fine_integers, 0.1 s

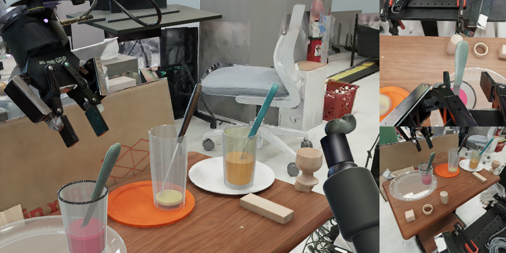R 598 134 198, -62 -6 -78, -8 100 -1, 45. Camera 72 489 434, 65 -68 -35, -72 -69 0
59755,13423,19843,950,-24719,462,4461

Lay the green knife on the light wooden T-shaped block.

58455,13368,18048,948,-24730,469,4388
